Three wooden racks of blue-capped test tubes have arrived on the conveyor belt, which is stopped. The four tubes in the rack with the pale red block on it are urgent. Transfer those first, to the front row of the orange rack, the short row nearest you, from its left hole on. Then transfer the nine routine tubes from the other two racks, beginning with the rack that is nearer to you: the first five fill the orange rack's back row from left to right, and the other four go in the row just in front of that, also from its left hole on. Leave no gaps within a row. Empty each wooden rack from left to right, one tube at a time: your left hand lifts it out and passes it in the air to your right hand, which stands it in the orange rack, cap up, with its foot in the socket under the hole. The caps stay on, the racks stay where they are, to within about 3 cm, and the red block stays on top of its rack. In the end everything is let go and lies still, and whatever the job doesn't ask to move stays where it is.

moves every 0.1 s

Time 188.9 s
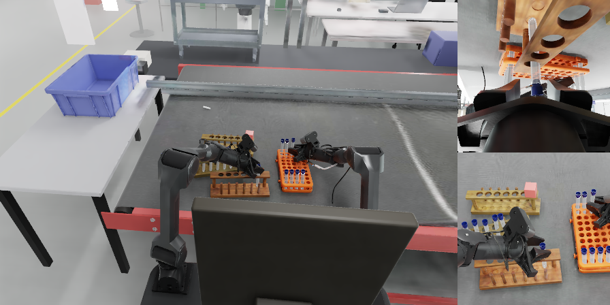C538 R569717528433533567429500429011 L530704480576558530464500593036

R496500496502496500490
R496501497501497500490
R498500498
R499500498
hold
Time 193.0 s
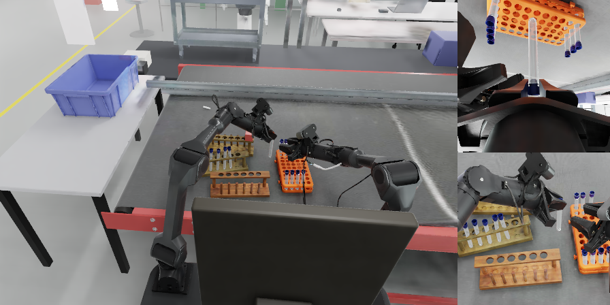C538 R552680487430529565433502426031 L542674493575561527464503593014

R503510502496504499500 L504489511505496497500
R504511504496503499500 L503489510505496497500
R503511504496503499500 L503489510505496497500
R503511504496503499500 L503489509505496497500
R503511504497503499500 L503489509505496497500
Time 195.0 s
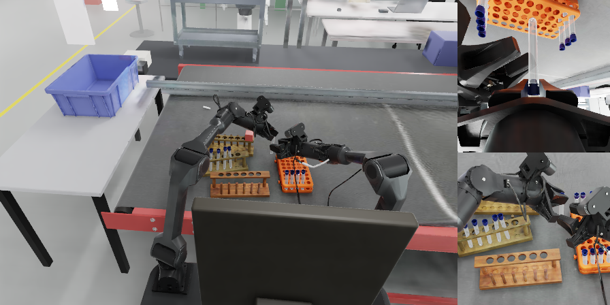C538 R544684493432533565431498428031 L544672495575558532461500592014

R490491512503501500500
R495491506503500500500
R498490502503500501475
R498489501504500501475
R498489501504499501489
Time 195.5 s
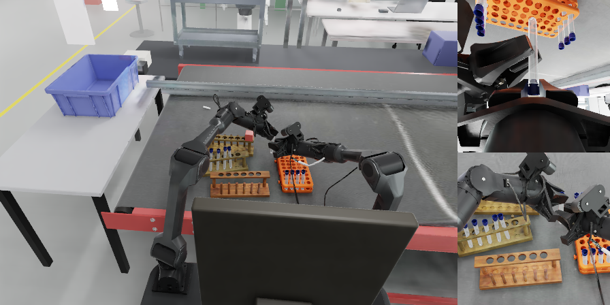C538 R542684495432533566430499428011 L543671496575557532461500592014

R500490501503500500500
R500491501
R500492501 L500502499
R500492501 L500502499499500500523
R501494500 L500503499499500501523
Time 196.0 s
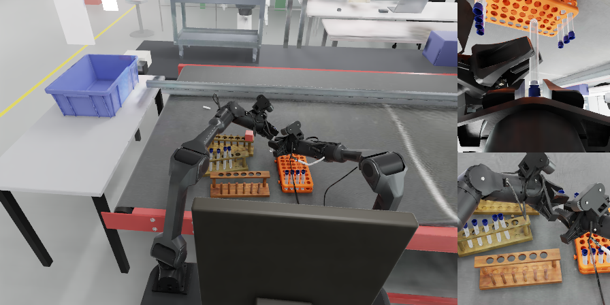C538 R542683496432532566430500428011 L543671496576557533461499592029

R501496500 L500503499499500501513
L500503499
L500503499
L500502499
L500502499
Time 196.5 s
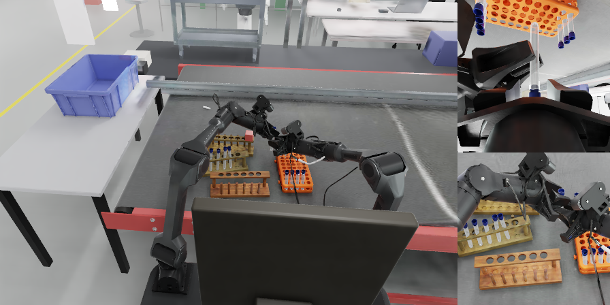C538 R542682496432531566430500428011 L543671496575557532461499592036

L491499496
L482496493
L469499495500498500500
L460503499500497500500
L461506501500496499500
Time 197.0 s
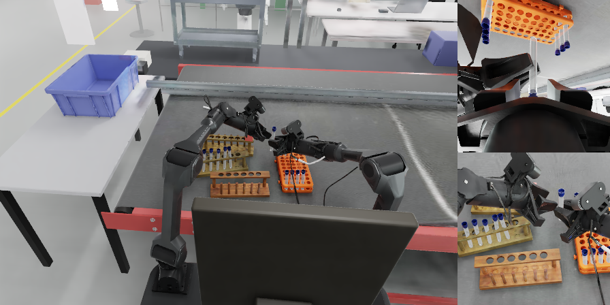C538 R542682496432531566430500428011 L534671493574559533459500591036

R505501503 L462511503500496499500
R510501507 L462514505501495499500
R514501510 L462515506501495499500
R519501514 L460516507501494499500
R523503518 L460517507500494499500
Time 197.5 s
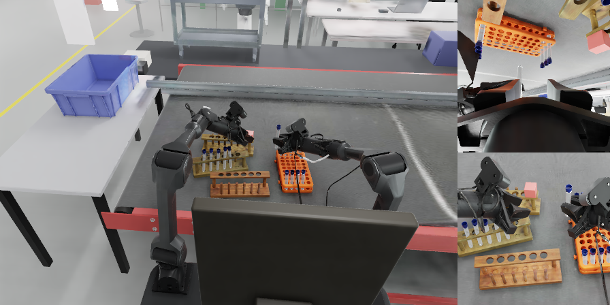C538 R547681499433531567430501429011 L517676493572558538453500588036

R526506521 L460518506500494499500
R529507522 L460518505500495499500
R530506523 L460519505500495499500
R530506523499498500490 L461519504499495499500
R531505523 L461520504499495499500
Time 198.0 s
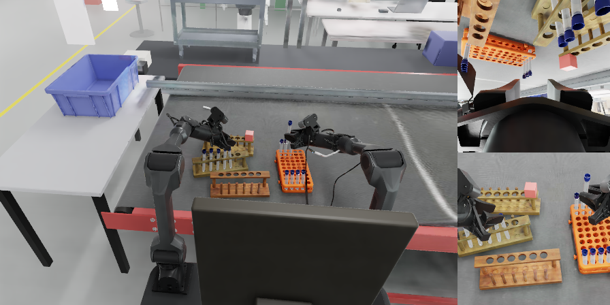C538 R560683508432532566431502428011 L500682495568558545446498584036

R532506523498499501504 L461520503498496499500
R532505523 L462521502498496498500
R532507524498500502490 L463521501498497498500
R531508524 L463521500498497498500
R531508524499501502504 L464521500498497497500
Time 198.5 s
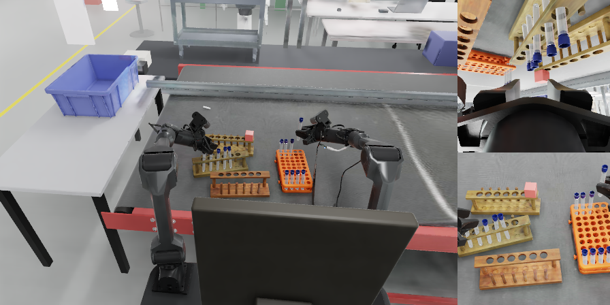C538 R573685517431533564433502426011 L482688498562558553438496578036

R523517520 L465524499497498497500
R516525516499502503490 L467526498496499496500
R510528513 L471527497495500496500
R506517510501502503504 L485522496495501495500
R502513509502502503500 L497522496496502495500
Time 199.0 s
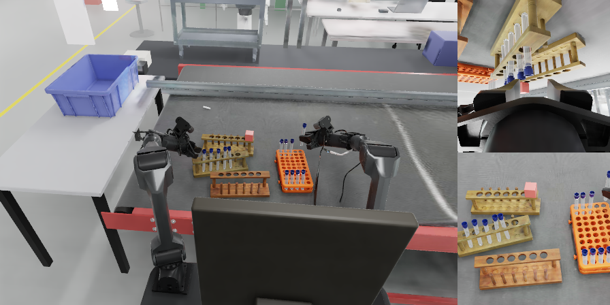C538 R578695522431535563433501426011 L467694499557559557432494573036

R498512509502502503490 L505522496496503495500
R496514508501502503490 L506522497496503495500
R496513507500502503504 L505521498496503495500
R496510506500502503500 L505519498496503495500
R495505507500502503490 L505515496496503495500
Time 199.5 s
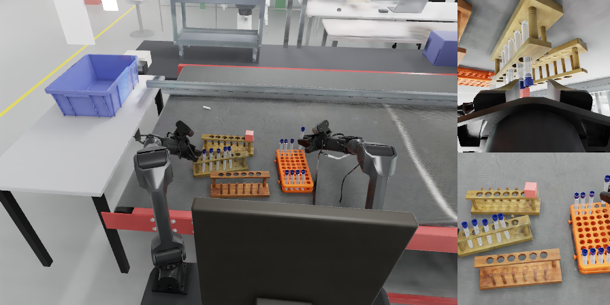C538 R577701524430534563433501426011 L467698499558558557433495574036

R494501508501502503490 L505512495496502495500
R493498509501502503504 L505511495496502495500
R493496510501502503500 L506510495496503495500
R493496511501502502490 L506509495496503496500
R495496509501503502490 L506509495496503495500
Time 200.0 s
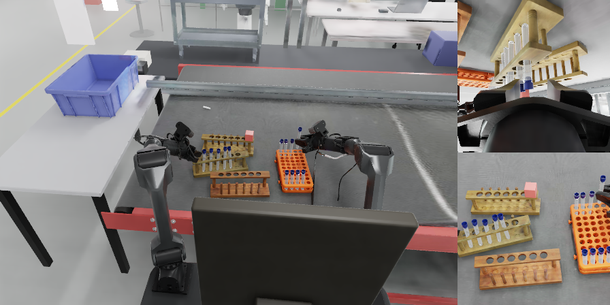C538 R575703526430534563434502425011 L467700499558558556433496574036

R497496506500503503504 L506507495497503496500
R499496504500503503500 L505504495498503497500
R500495504500503503490 L504502497
R500495504500503503490 L502500498
R500495504500503503504
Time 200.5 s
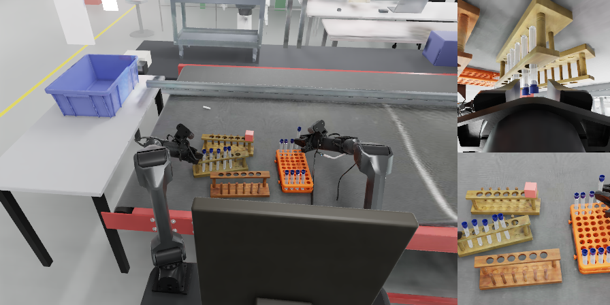C538 R574703527431534563433501426011 L469701498562558553435500576036

R499496503501502503500
R500497502500501502490
hold
R500500500500500500504
hold
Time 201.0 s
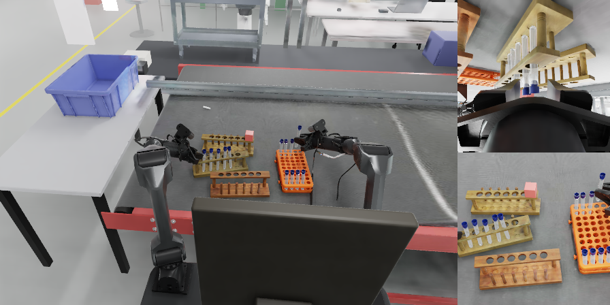C538 R574702527431532565431500427011 L469701498562558553435500576036

R500503499500500499490 L501501503
R500506499 L502502506500499501500
R500507498501500499504 L502503507501498501500
R500510498 L503501509
R500512498500500500490 L505501510
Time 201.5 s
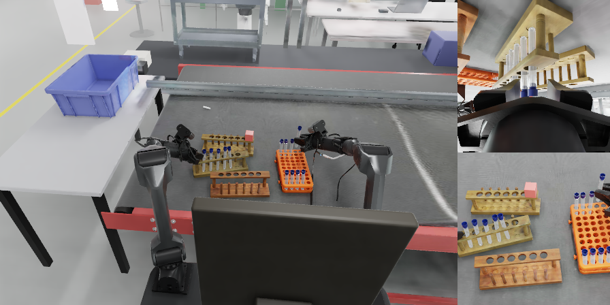C538 R574703528431532566431501427011 L469703499561558554434501575036

R500511497 L505501508
R500511497499499500504 L505500509
R500511497 L506498510
R500510497499499500490 L505497510
R500510497 L506497509
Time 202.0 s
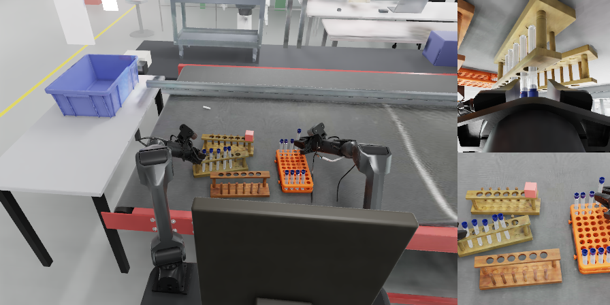C538 R574706528432532565431501428011 L471704501561558554434500575036

R500510497500499501504 L506497510
R499509497 L505497509
R499509496500499501490 L506496509
R499509496 L506496510
R499509496500499500504 L505496509
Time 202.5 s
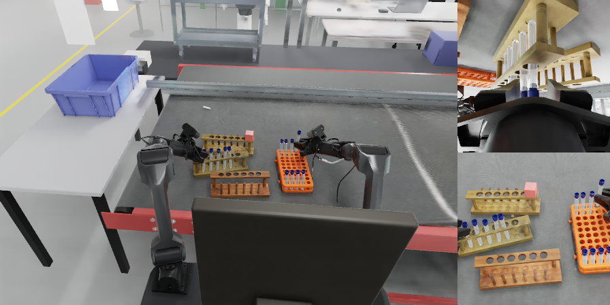C538 R575709528432532566430501428011 L474704503561558553434500575036

R499511495 L505496506501499500500
R499513495499498500490 L504496503501500500500
R499511496 L504495503
R499510496499498501504 L503495503
R498509496 L503495503
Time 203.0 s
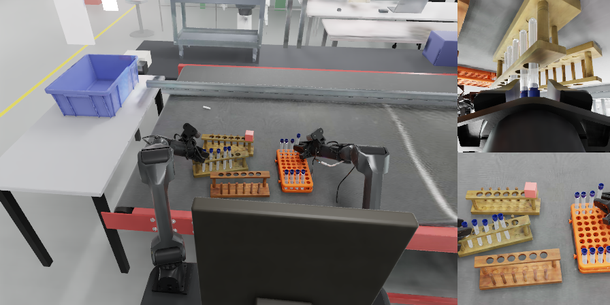C538 R575713528432533566430500428011 L474704503562558553435500576036

R498506496501498501490 L503495503
R498506496 L503495503
R498507495501498501504 L503495503
R498506495 L501496503
R497507495500498501490 L500497502
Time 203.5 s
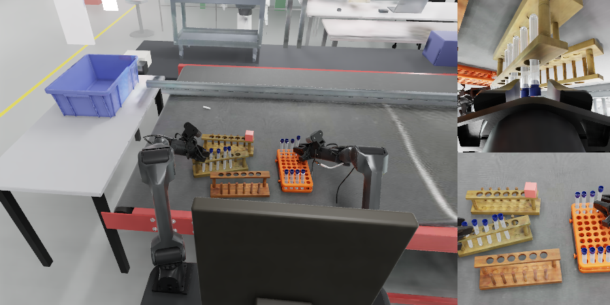C538 R575716528433533566430501429011 L475703504562557553435500576036

R497507496 L499499501
R497506496500497501504
R497504496501497501500
R500500500500500500490 L500500500
hold
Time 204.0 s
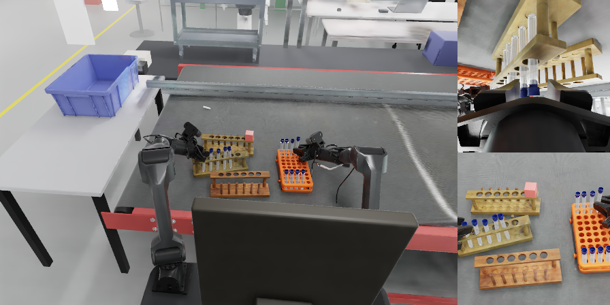C538 R575717528433533567430501429011 L475703504562558554434500575036

R500501500500500500504
hold
R500500499500499500490
hold
R500500499500499500504
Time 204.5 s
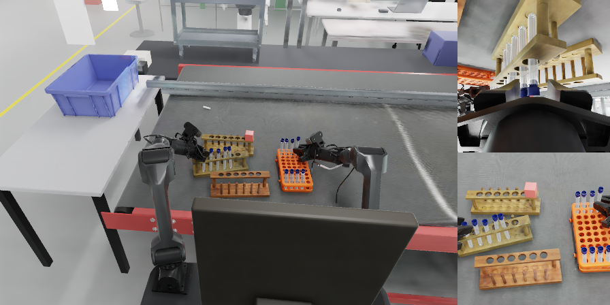C538 R575717529433533567429501429011 L475703504561558554434500575036

R500501499500499500514 L500500500500500500474
R499500499500499500513 L500500500500500500474
R499500498500499500508 L500500500500500500486
hold
hold
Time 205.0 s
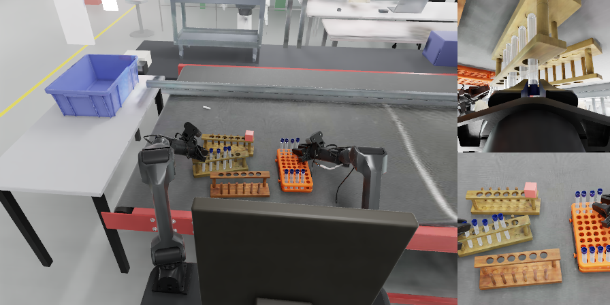C538 R575717529433533567429501429023 L475703504561558554434500575014

R499500498
R506498493 L499489499500500500506
R512496488 L499479499
R517483482 L499464499
R520468480 L500454498
R514451480 L500449497
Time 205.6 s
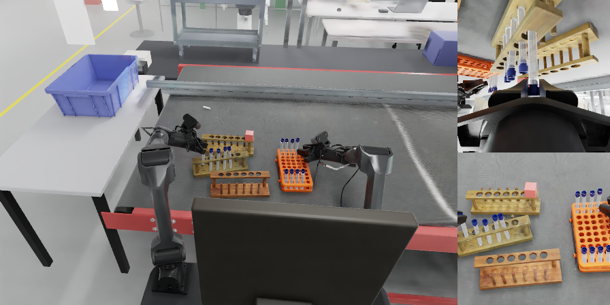C538 R580712524433534566430501429023 L475691504561557555434499575014

R506439480 L499449497
R490449478501499501500 L499453493
R479464477500498502500 L500457489
R474477478499498502500 L499461487
R468484478499498501500 L513472493500500500500
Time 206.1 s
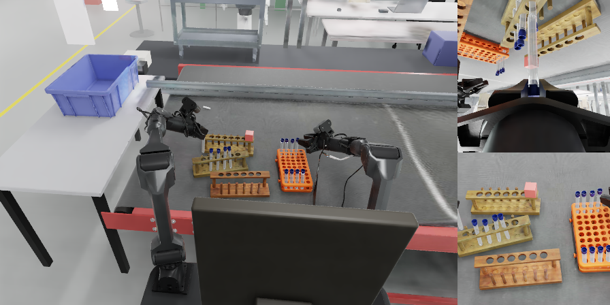C538 R575694515430532564433501426023 L477673500563558552436500577014

R468487479499499501500 L527483499500502500500
R469489481499500501500 L536491503500502500500
R470489483499501501508 L539496506501502500500
R470489484499501501508 L538498510502501500500
R470489484499501502500 L538499514502500500500
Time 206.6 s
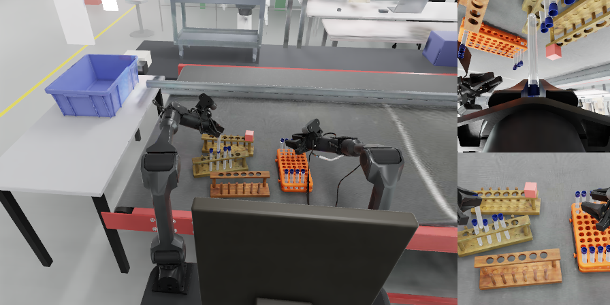C538 R560688505426532560438502422031 L494669497567558546443501582014

R471490484498501502500 L538501516502499499500
R472491484 L538503517502499499500
R473492485498501501500 L538502517502499500500
R479494488 L538501517503499500500
R484496492 L539500517503499500500
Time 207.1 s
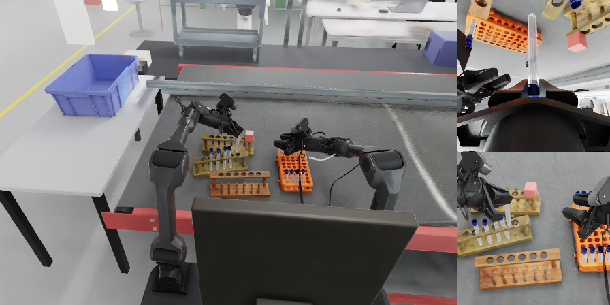C538 R547683497424531557441502419031 L512670498570558541448502586014

R488499494498503501500 L539499517503499500500
R494501499498503501500 L537499517503499500500
R499503502498503501500 L532498517504498499500
R502505504498504500500 L526497517505498499500
R503505504498504500500 L521495517505497499500
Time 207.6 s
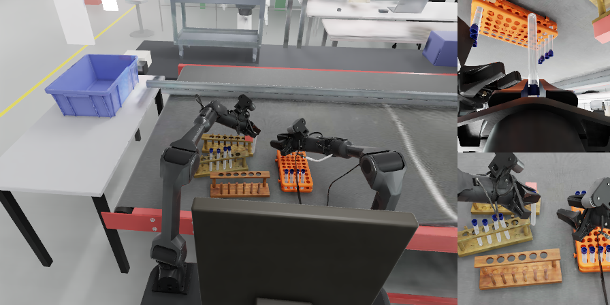C538 R544681496423530556441502419031 L528672499572559536453504588014

R503505504498504500500 L516493517505496499500
R503504504498504500500 L512492516505496499500
R502504503499503500500 L509492516505496499500
R501503502 L507492515506496499500
L507492514506496499500
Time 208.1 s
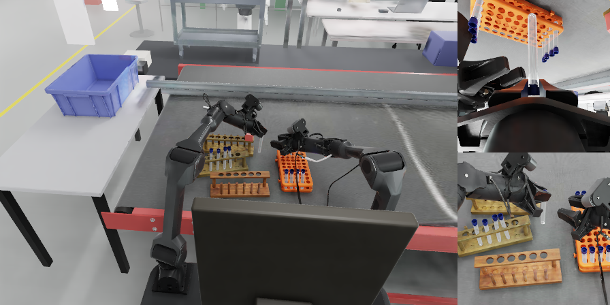C538 R545682497425531558438500421031 L534673500573560534455504589014

L507492514506496499500
L507491515506496499500
L505491515506496499500
L501490514506495499500
L499490513505495499500
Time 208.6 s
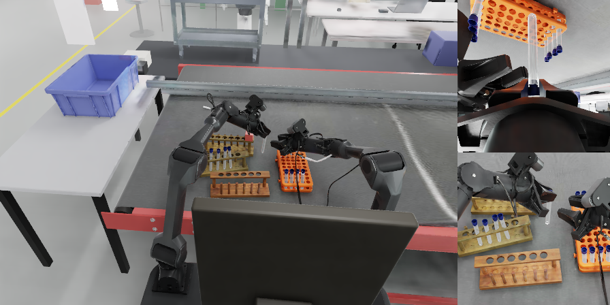C538 R545682497425531559438500421031 L537674500573560534455504589014

L498490514506495499500
L498489513506496498500
L498490513506496499500
L498491512505496499500
L498493509504497499500
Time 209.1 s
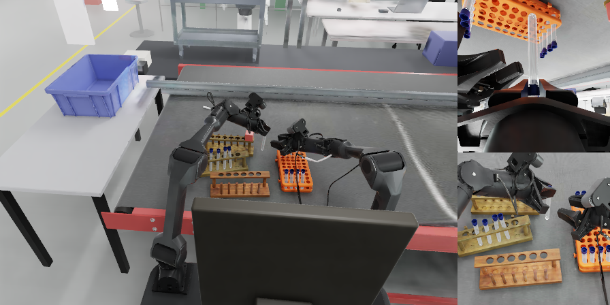C538 R545682497425531559438500421031 L537672502572558537453501588014

L499497505
L499499503
hold
hold
hold
R493498504 L499500500501500498500
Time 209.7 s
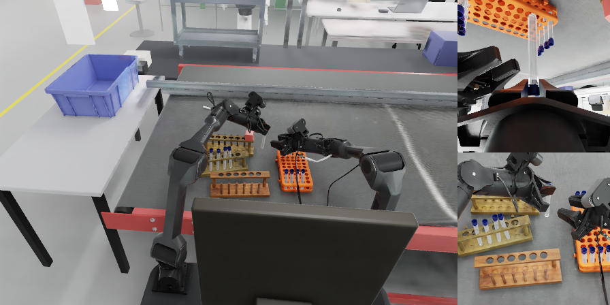C538 R545682497425531558439500421031 L537671503572557540452500588014

R486496507 L498500501503500495500
R480494513 L498499501504500493500
R478492517 L498495500505500492500
R480493517 L498492500504499494500
R483494516 L498492499503500497500
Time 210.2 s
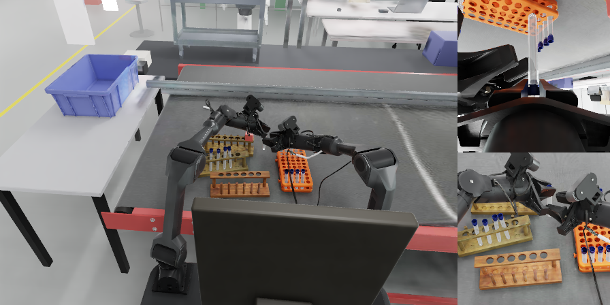C538 R536682501425531558439500421031 L537673504575550542452500587014

R490495511 L498493498
R497495507 L498494497
R500494504 L498495497
R501493503 L499496497
R501493503501501500476 L500498497
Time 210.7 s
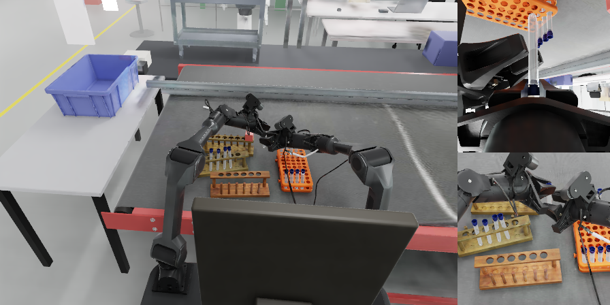C538 R534683503425532558439499421025 L537671504576549543452499587014

R501493503501501500476 L500500498
R501494502501501500489 L500501498
R500495501 L500502498
R500496501 L500502498
R501496501 L501502499
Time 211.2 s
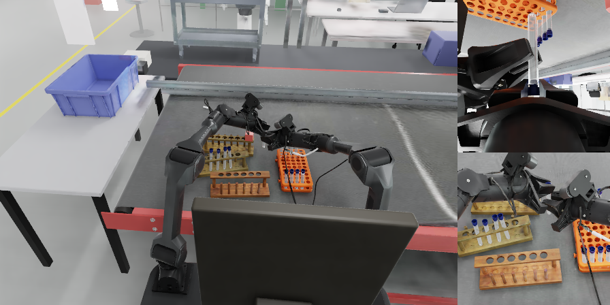C538 R534682503425532558439500421011 L536670504576548543451499587014

R501497501 L500503499499500500523
R501497501 L500503499499500500523
R502498500 L500502500499500500512
hold
hold
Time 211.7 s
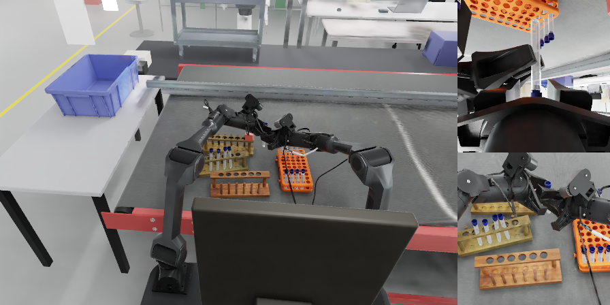C538 R534681503425532558438500421011 L536671503576549542452500588036

L500498501
L492496497
L484493493
L472499491500499501500
L464505492500498501500
L465510493499498501500
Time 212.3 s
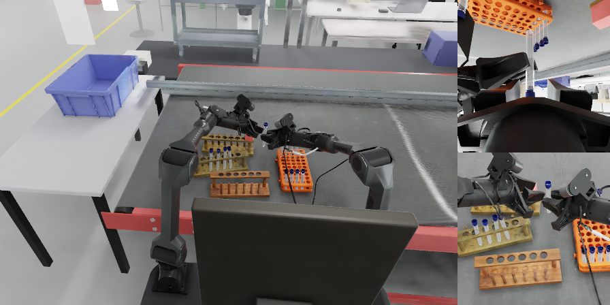C538 R534681503425531558438500421011 L527671501575550544450500586036

R507502503 L466516495499497501500
R514502506 L465519495498497502500
R518502507500501500490 L465521496498497502500
R526503509 L464522497498497502500
R531505510500500499504 L463523497498497501500
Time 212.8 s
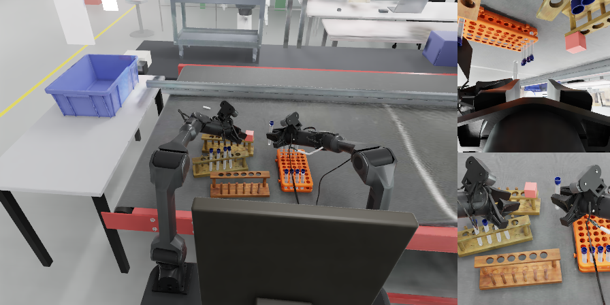C538 R542681507427531561436500423011 L511677500571552548445499583036

R535505511500500499500 L465523496498498501500
R537506512499501499490 L465523495498498501500
R537507513 L466524494497498501500
R537507515499501500504 L467524494497498501500
R538507516 L467525494496499501500
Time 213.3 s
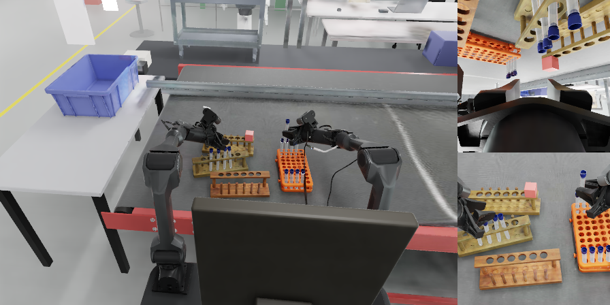C538 R559682512430532563434502425011 L494685500565554553438497579036

R538507516499501501490 L467525493496499500500
R538506516498501501490 L468525492496500500500
R538507516498502501504 L470526491496500500500
R539507516 L472527491495500499500
R539507516499502501490 L474528491495501499500
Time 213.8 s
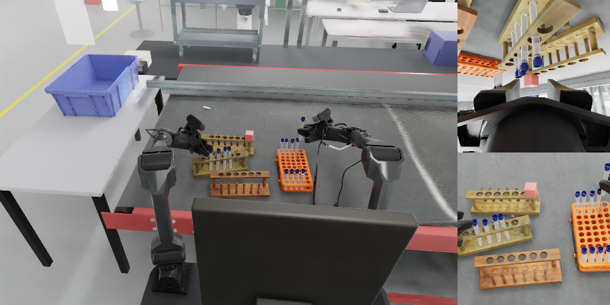C538 R576684518432532566431502428011 L477692500559557557433495574036

R533518516 L486530493495502498500
R526529515499501502504 L497533495495503497500
R518530512 L506531495495504496500
R507529510500500502490 L507524495495504497500
R500523509 L507517495496503497500
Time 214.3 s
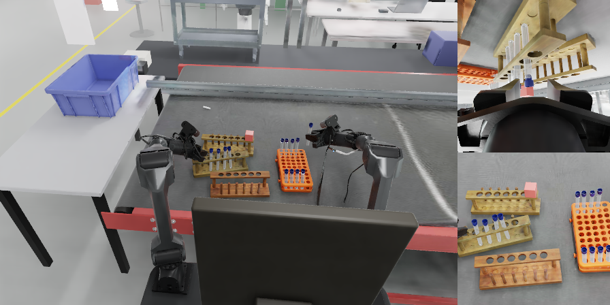C538 R585695523433534566430501429011 L473698500558557557433495574036

R495520507501500502504 L507513494496503497500
R494519505 L507512494495503497500
R494517504499500502490 L507512493495503496500
R492513505 L508512493495503496500
R491508506499499503504 L507510493496503497500
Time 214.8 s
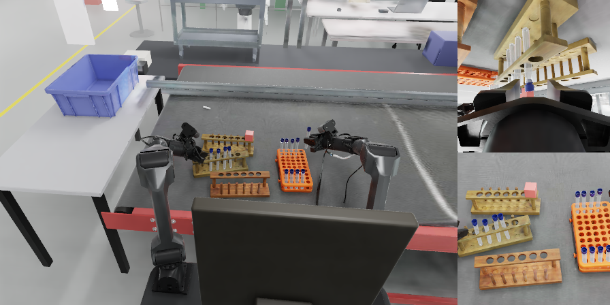C538 R584701525433534567430502429011 L473701499559558556432497574036

R490504507 L506505495497503497500
R490500508500500502490 L505502496498503498500
R490499508 L503500498
R491498508501500502504
R493499506
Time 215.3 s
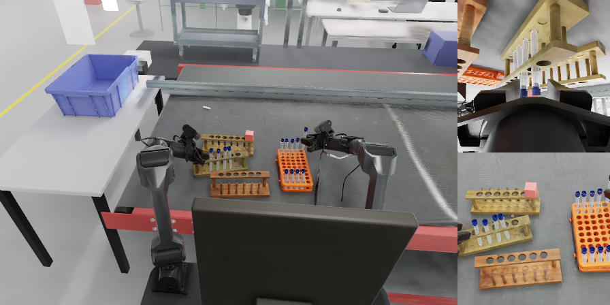C538 R581702527433534566430502429011 L475702498562558553435501576036

R495499504500500503490
R497498503
R497497502500500502504
R497497502
R497497502500500502490
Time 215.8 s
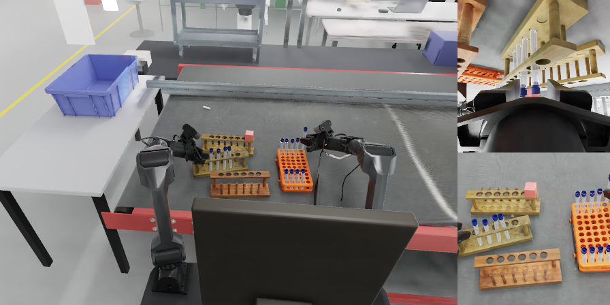C538 R581702527433534567430501429011 L475701498562558553435500576036

R497498502
R497499501500499502504
R498499500
R499499499500499501490
R499498499
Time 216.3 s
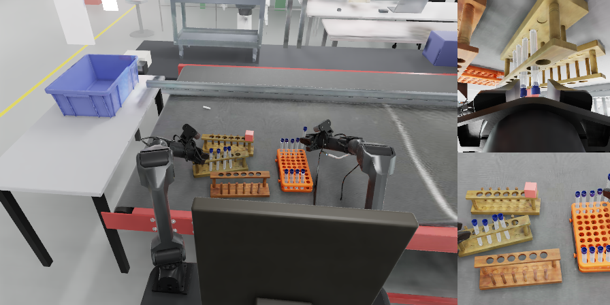C538 R581702528433533567429500429011 L475701498562558553435500576036

R499498499501499500504
R499499499
R499499499500500500490
hold
R500500499500500500504
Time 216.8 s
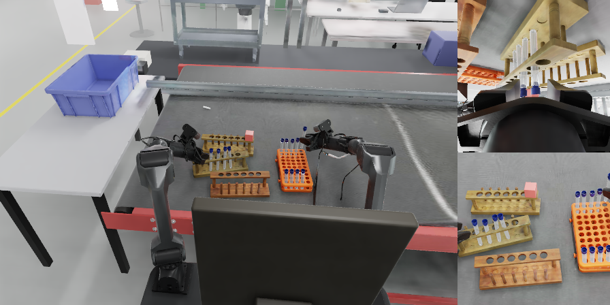C538 R580702528433533566430500429011 L475701498562558553435500576036

R500503499 L501501502501499501500
R500506498501500500490 L502502505
R500507498 L502502507501498501500
R500511497500500500504 L504502508
R501513497 L506501508
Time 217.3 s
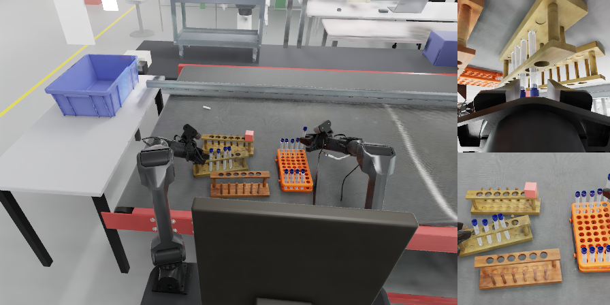C538 R580703528433531567429501429011 L475702499561558553434500576036

R501513497499500501490 L506500507
R501513498 L506500507
R500514498499500500504 L506500508
R500513498 L506500508
R500513497499500500490 L506499508
